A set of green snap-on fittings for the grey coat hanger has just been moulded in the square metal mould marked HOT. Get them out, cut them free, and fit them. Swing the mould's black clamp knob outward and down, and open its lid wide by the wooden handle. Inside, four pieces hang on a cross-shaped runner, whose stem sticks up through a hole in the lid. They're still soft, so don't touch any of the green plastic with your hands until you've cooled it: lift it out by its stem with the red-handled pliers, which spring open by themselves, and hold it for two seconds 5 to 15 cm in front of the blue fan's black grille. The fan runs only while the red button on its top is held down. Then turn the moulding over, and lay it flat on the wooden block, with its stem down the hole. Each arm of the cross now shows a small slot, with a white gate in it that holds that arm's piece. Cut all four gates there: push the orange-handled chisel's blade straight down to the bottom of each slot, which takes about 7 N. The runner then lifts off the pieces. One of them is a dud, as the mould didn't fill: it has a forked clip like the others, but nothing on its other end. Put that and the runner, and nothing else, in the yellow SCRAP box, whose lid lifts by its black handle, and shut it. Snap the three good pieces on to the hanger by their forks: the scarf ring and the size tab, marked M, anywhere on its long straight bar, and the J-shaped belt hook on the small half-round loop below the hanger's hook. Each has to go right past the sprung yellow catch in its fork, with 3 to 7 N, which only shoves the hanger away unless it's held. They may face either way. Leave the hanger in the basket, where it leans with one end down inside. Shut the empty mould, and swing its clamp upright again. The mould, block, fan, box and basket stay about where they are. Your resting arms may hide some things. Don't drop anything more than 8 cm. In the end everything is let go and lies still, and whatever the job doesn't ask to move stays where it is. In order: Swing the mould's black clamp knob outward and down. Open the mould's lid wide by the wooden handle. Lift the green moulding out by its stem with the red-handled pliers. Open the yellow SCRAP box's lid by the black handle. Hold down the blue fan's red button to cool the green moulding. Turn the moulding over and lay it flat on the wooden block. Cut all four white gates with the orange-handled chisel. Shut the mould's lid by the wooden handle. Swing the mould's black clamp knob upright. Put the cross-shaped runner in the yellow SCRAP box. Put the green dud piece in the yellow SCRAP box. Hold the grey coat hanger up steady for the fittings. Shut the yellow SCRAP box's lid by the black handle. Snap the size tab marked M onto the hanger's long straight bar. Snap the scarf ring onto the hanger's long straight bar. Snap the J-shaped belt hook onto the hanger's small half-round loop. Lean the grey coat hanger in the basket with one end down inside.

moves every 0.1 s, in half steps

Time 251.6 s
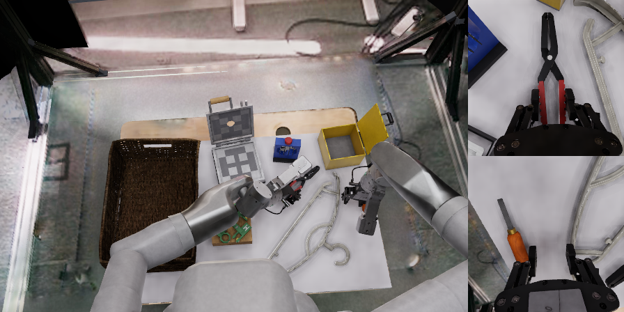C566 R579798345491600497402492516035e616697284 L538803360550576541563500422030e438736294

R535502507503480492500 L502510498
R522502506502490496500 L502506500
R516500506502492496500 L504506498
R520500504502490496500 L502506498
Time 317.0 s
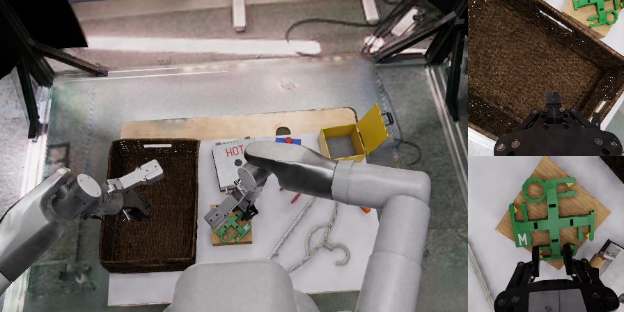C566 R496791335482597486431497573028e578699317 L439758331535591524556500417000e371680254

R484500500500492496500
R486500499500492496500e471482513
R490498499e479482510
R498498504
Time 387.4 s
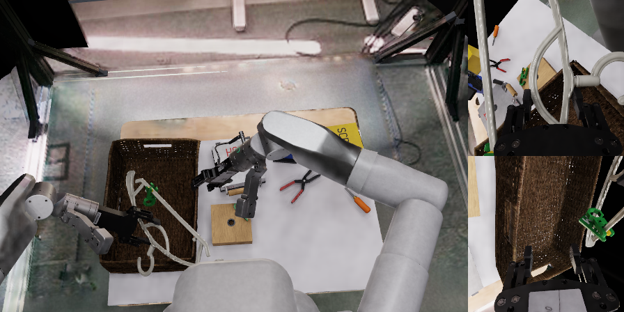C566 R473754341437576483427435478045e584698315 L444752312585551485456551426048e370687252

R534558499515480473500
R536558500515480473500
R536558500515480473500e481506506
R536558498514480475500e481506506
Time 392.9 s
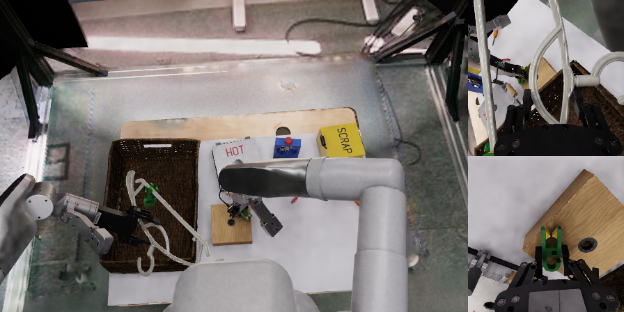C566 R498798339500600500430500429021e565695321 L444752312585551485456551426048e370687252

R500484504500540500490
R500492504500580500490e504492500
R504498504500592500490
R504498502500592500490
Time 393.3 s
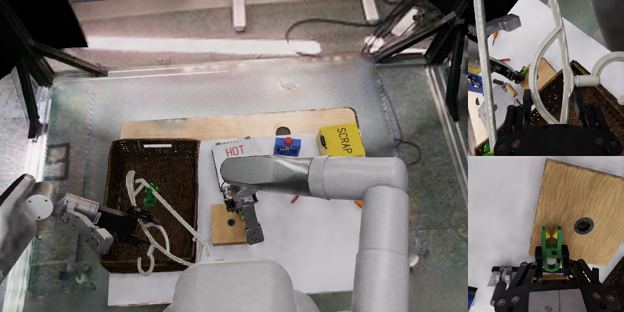C566 R498796340500600500403500477021e567695321 L444752312585551485456551426048e370687252

R500500500498592500490
R498500498498592500490
R498500498500594500490
R498500496500592502490e504506498
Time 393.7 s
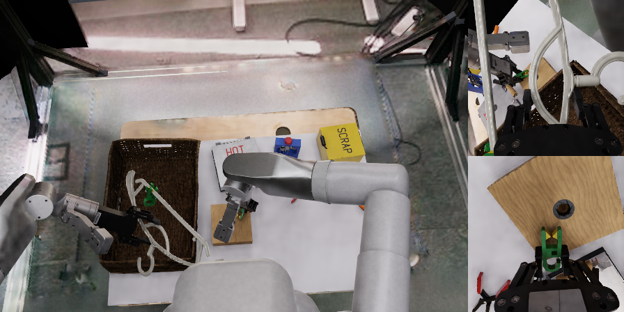C566 R498796340500600500411500546021e569699320 L444752312585551485456551426048e370687252

R498500496498592502490e504506498
R504498504500592500490
R504498500500568500490
R511498495500544500490
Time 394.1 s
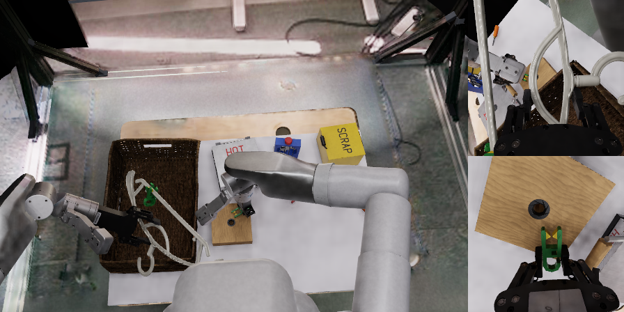C566 R499796340500600500450500587021e570702319 L444752312585551485456551426048e370687252

R504504496500520502490
R500510498
R500512500e494496501
R500512502e492494503
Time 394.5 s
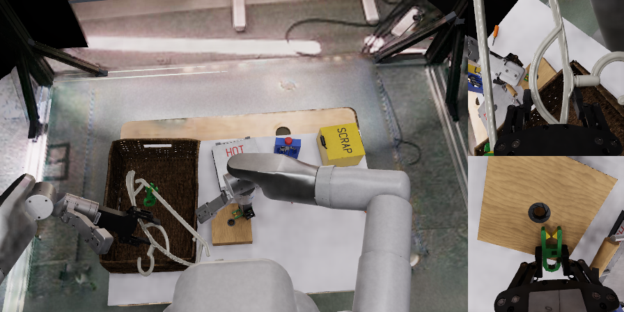C566 R499798339499600500455500589021e571703319 L444752312585551485456551426048e370687252

R502512504
R500506504
hold
hold
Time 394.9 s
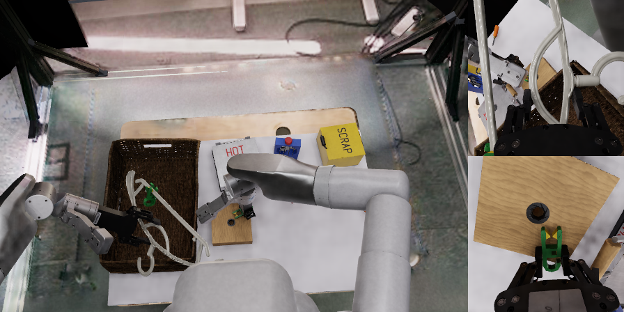C566 R500799339500600500455500589021e570703319 L444752312585551485456551426048e370687252

hold
R498500502500500500518
R498500500500500500518
R498500500500500500515
hold
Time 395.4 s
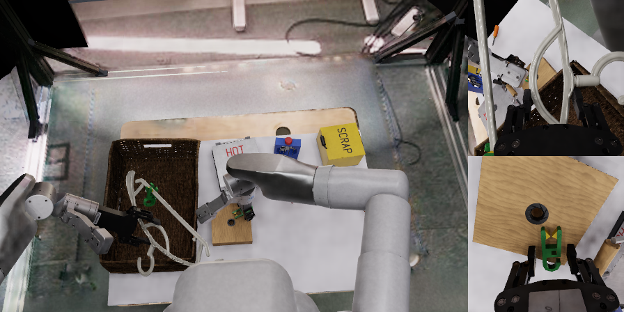C566 R499799340499600500455500589038e570703319 L444752312585551485456551426048e370687252

hold
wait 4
R502484500
R502466500500500504500
R502466502492500517500
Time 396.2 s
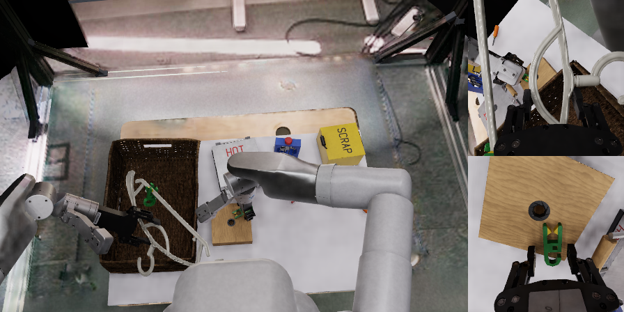C566 R499796339496600498455500589038e572702318 L444752312585551485456551426048e370687252

R504476504485500529500
R509486507485504533500
R508492505485504533500
R508496503483502532500
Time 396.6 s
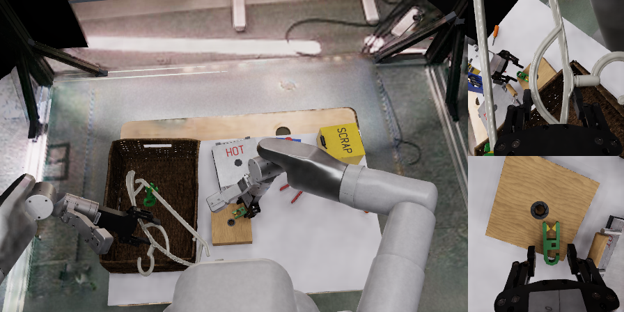C566 R499793339473595487454500589038e584704313 L444752312585551485456551426048e370687252

R510496505483502532500
R512496505485504533500
R512496505485504533500
R512498505483502532500
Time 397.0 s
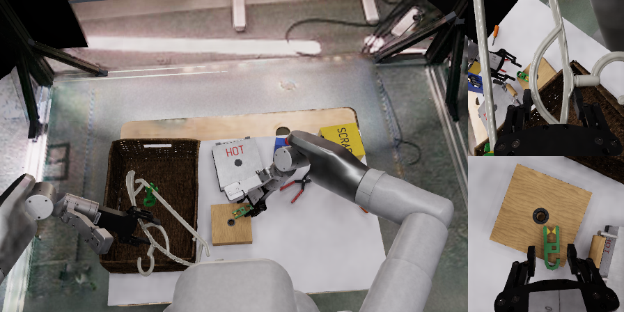C566 R499791339451583476454499589038e590708308 L444752312585551485456551426048e370687252

R512498505483502532500
R510502505490504517500
R508504505
hold
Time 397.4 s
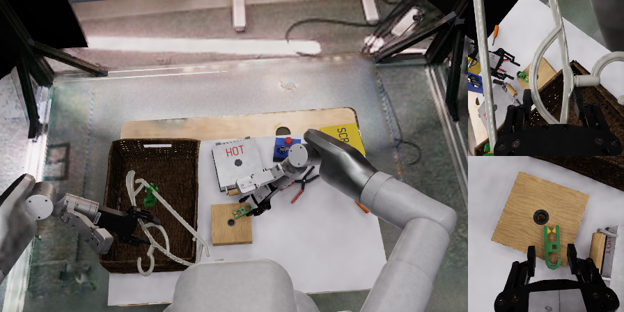C566 R500791339442576471456500590038e592711306 L444752312585551485456551426048e370687252

hold
R500510504
R502520504
R500522502
R502520500
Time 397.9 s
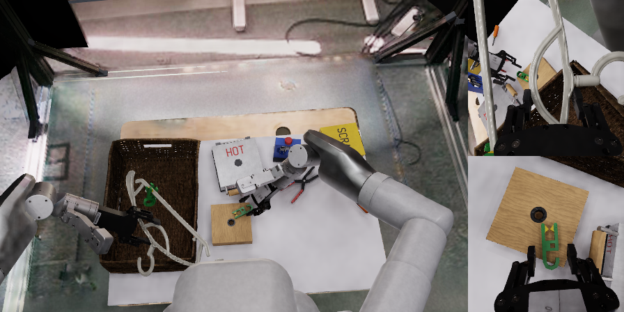C566 R500794340441576472456500590038e591712306 L444752312585551485456551426048e370687252

R500516500
R500514498
R500514498
R502516498
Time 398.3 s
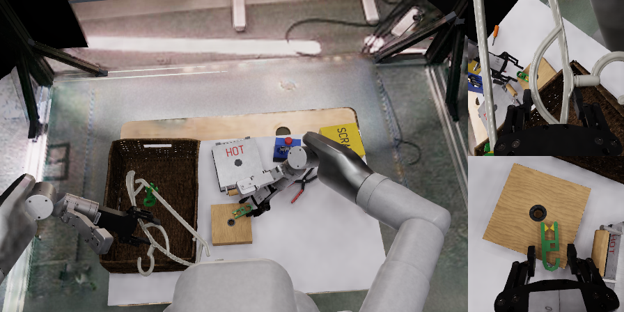C566 R500796340441576472456500590038e590713307 L444752312585551485456551426048e370687252

R502514500
R500508500
R500504500
hold
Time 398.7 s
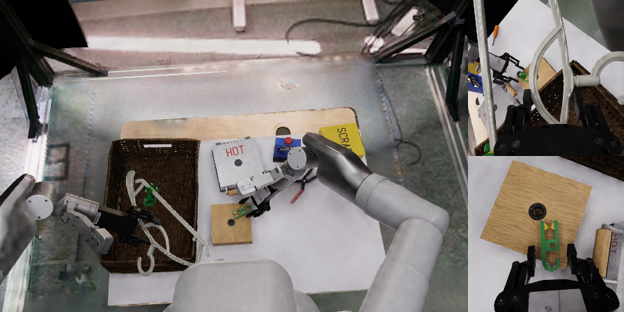C566 R500798340441576472456500590038e589714307 L444752312585551485456551426048e370687252

hold
hold
R500504498
R500504498
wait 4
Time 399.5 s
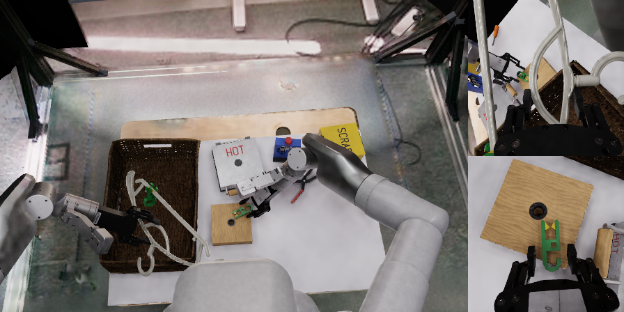C566 R501798340442576472456500590038e589714307 L444752312585551485456551426048e370687252

R500502500500498500462
R500500500500498500462
R500500500500500500475
R500500500500500500481
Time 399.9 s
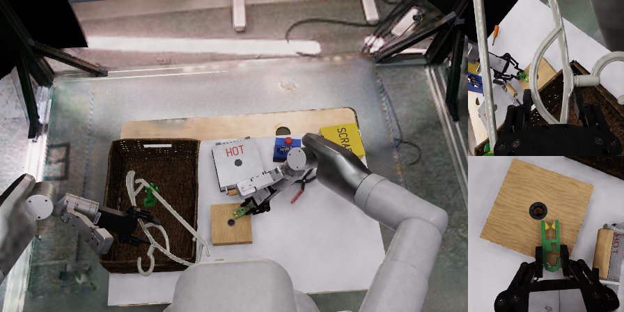C566 R500798340442576471455500590021e589714307 L444752312585551485456551426048e370687252

R500500500500500500481
R500500500500500500481
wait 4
R500474500
R498450498
R484436496511500513490
R471440493520500526490
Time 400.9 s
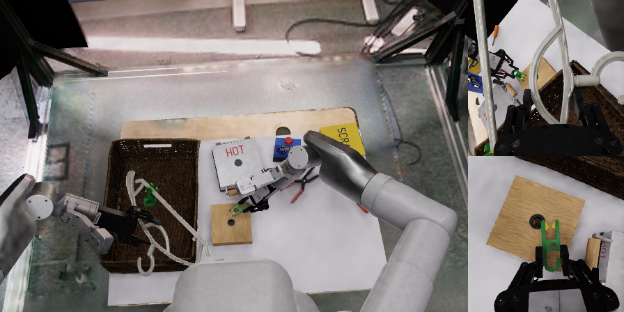C566 R498789340437574475456492589021e593712305 L444752312585551485456551426048e370687252

R468450483521500528490
R468458479521498528490
R466460479519498528490
R468462481519500528490
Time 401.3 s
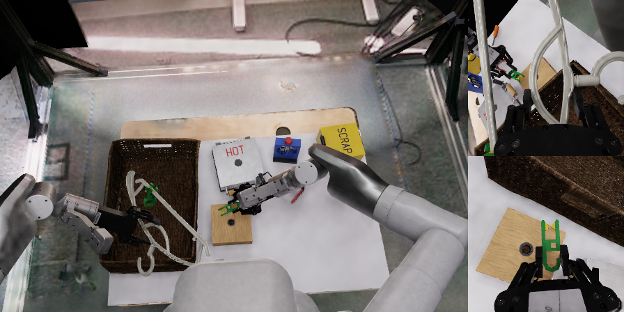C566 R490780337423562486459469586021e600712299 L444752312585551485456551426048e370687252

R466460481521500528490
R468460479521500528490
R466460479519498528490
R468462479519498528490
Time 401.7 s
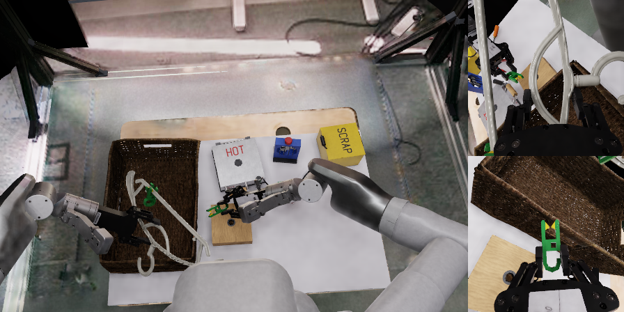C566 R483772333412546494467448579021e603714295 L444752312585551485456551426048e370687252

R466460481519500528490
R468462481519500528490
R466460481521500528490
R466462481519500528490
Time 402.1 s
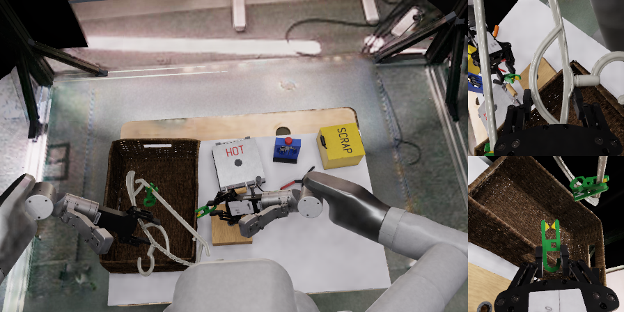C566 R476764330404528501480430569021e603718292 L444752312585551485456551426048e370687252

R464460478519498528490
R464460478519498528490e487536487
R460458476519498528490e483538486
R456456474519500528490
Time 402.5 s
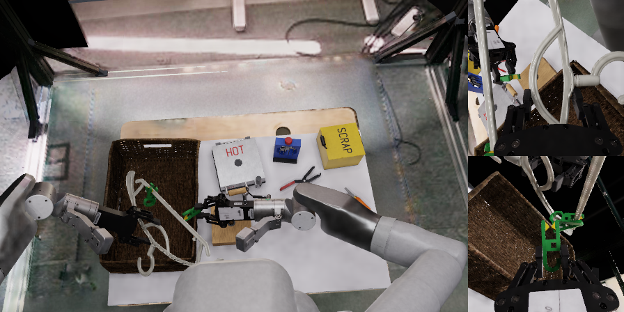C566 R468755326400508502495418557021e601724290 L444752312585551485456551426048e370687252

R468470479510500517490
R480484482501500506490
R487488491
R487488489
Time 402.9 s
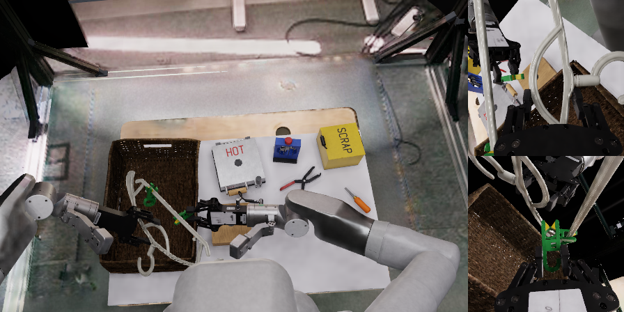C566 R464753323400503503499416555021e599726290 L444752312585551485456551426048e370687252

R489490489
R489490489502498502490
R489492489
R493494493
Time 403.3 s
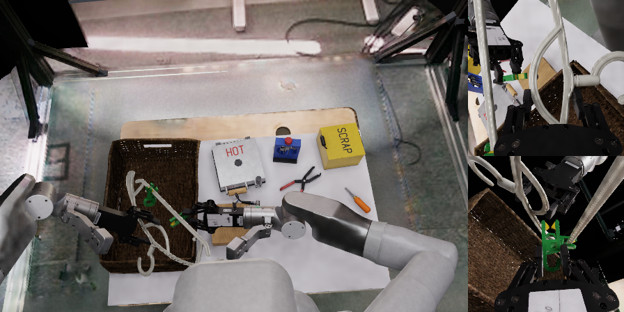C566 R462751322400502502499416554021e598727290 L444752312585551485456551426048e370687252

R496496498
hold
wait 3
R491496491500502498490
R481496484501502494490
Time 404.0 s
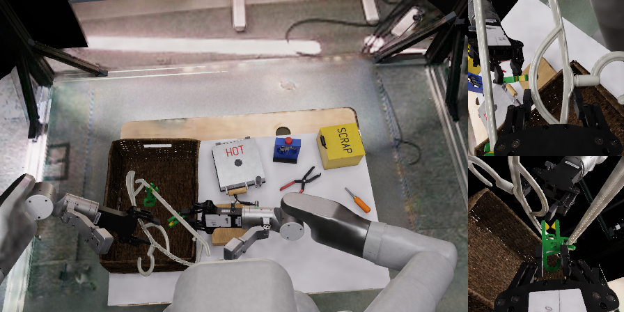C566 R461751321400503503499416554021e598727290 L444752312585551485456551426048e370687252

R480492478
R482490480
R489492489
R491494489
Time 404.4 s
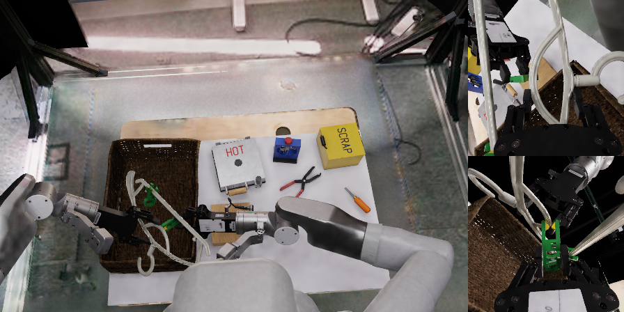C566 R458749318400504503498416554021e597728291 L444752312585551485456551426048e370687252

R491494489
R489494487
R489492487
R487490485
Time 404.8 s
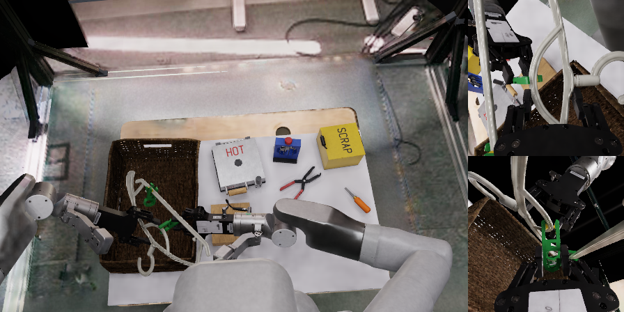C566 R456749317400505504497416554021e596728291 L444752312585551485456551426048e370687252

R486488483
R489490487
R496496496
hold
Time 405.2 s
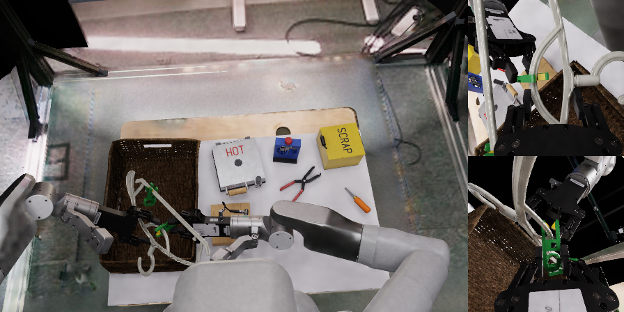C566 R455748315400505503498416554021e596729291 L444752312585551485456551426048e370687252

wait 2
R500498498500500502519
R500498498500500502519
R500500500500500500515
hold
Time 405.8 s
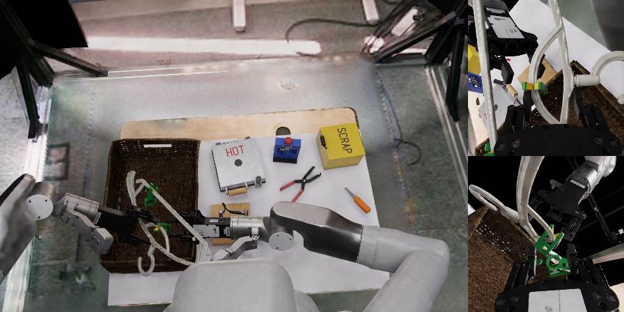C566 R455748314400504503498416554037e596729291 L444752312585551485456551426048e370687252

hold
hold
hold
hold
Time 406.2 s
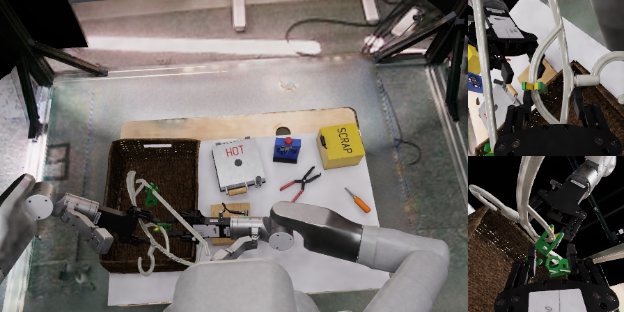C566 R455748314400504503498416554037e596729291 L444752312585551485456551426048e370687252

hold
R513502507
R525504512
R544516526
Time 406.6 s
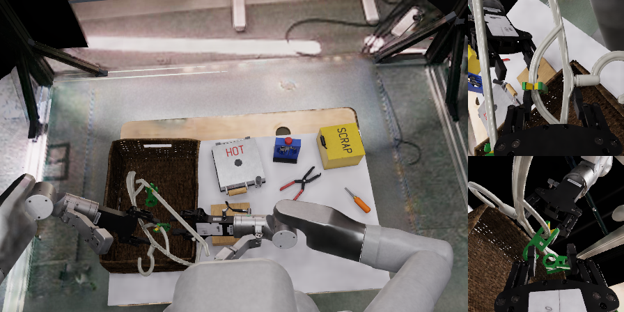C566 R458748316400503502498415553038e597727290 L444752312584551485456551426048e370687252

R557528536498502498500
R545526533
R550518521495506493500
R565512512489506493500
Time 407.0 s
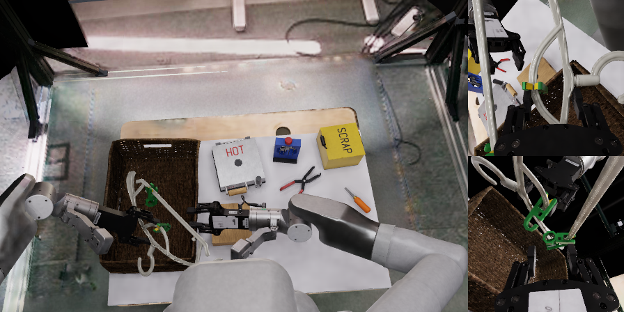C566 R468751321400505504498417556038e603723287 L444752312584551485456551426048e370687252

R573512513489508493500
R571510511489508493500
R574510505487508491500
R576512505487508491500
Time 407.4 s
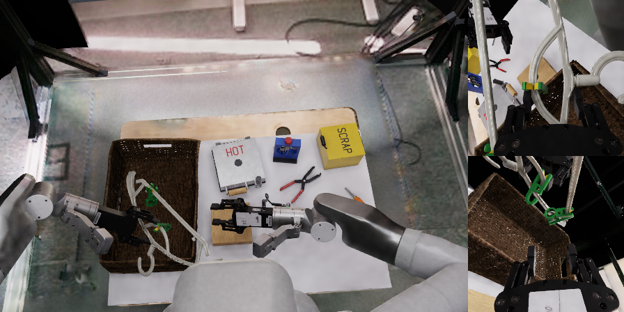C566 R482752323401511509498423563038e612716281 L444752312585551485456551426048e370687252

R576510505487508491500
R576510505487508491500
R578508506487508491500
R578508506487508491500
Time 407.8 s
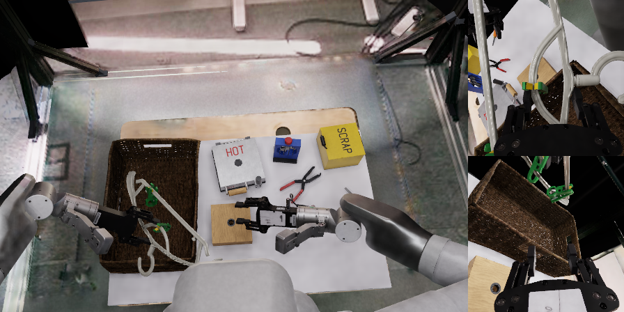C566 R497753325402518513497429571038e619707273 L444752312585551485456551426048e370687252

R576508507487508491500
R576508507487510491500
R576508505489510491500
R576510503487508491500
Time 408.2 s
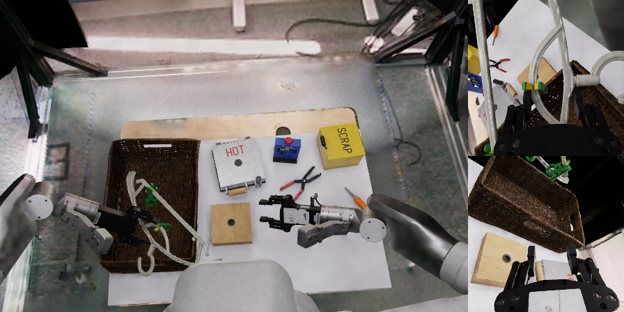C566 R512754326405524517498436577038e623698266 L444752312585551485456551426048e370687252

R570510505487508493500
R550508507492506495500
R540508504494504495500
R540508502492504495500
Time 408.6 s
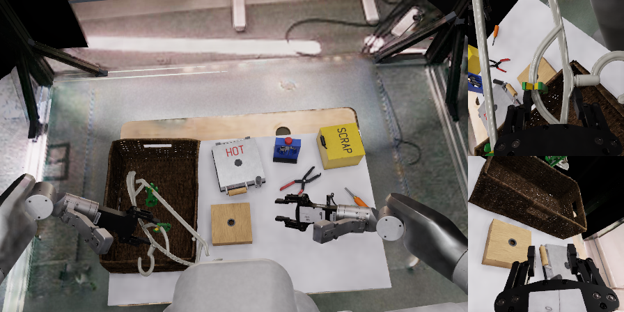C566 R521755327406528519499441580038e624693262 L444752312585551485456551426048e370687252

R540508504493506493500
R532506503494504495500
R526504501
R522506500496502498500
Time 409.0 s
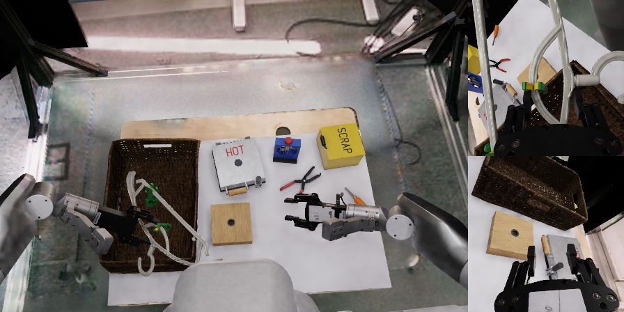C566 R526755328407530520499443582038e625691260 L444752312585551485456551426048e370687252

R520506502496504496500
R520506502
R518504500496502498500
R518504500
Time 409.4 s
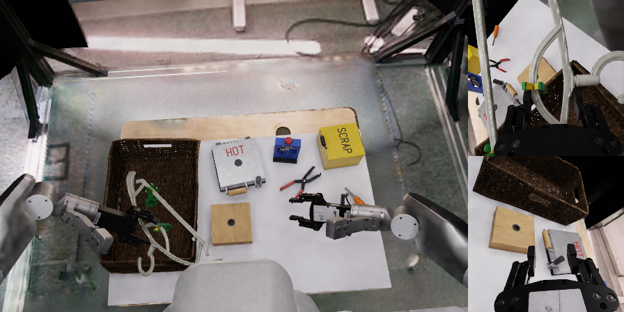C566 R529756328408532521499445583038e625690259 L444752312585551485456551426048e370687252

R514504501
R508504501
R504502498
R504502498
R504502498
R504502498
R504502498
R504502498
R504502498
R502502498
hold
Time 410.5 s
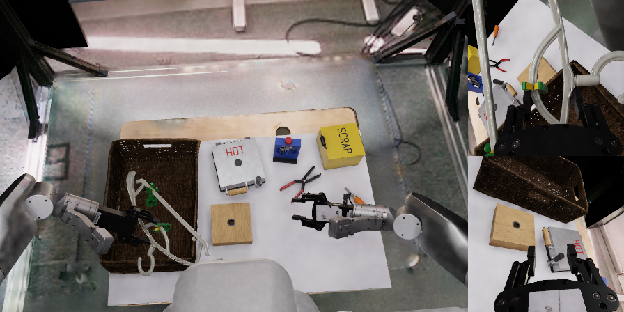C566 R531756328408533521499445583038e625689258 L444752312585551485456551426048e370687251

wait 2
L499500514496484500490
L497500526494468499490
L493502525494462501490
L496502524494462499490
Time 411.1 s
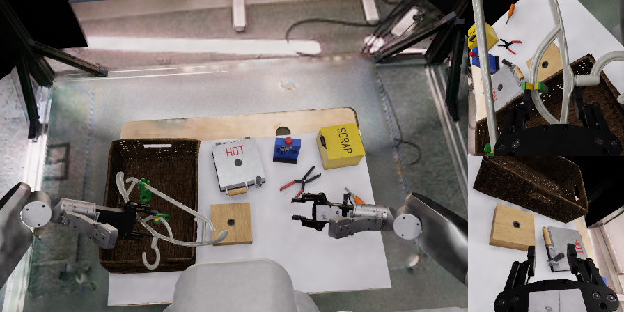C566 R531756328408533521499445584038e625689258 L444752318586551503474548416048e370687246

L498502524494462499490
L496504524492464499490
L498502524492464499490
L498502524494462499490
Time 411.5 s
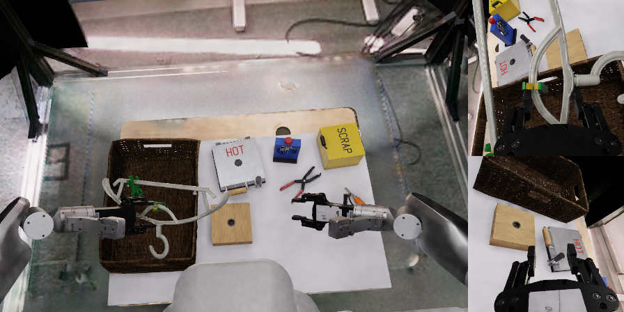C566 R531756328408533521499445584038e625689258 L443752325582551524499544410048e370687238

L498500522494462499490
L498502522494464497490
L498500524494464497490
L498502524492464499490
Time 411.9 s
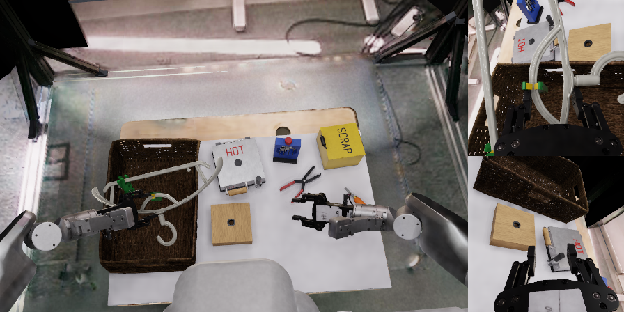C566 R531756328408533521499445584038e625689258 L442752331573552544525540412048e371687232

L500502524492464499490
L500502522494464499490
L500502522494464499490
L500502522494464497490
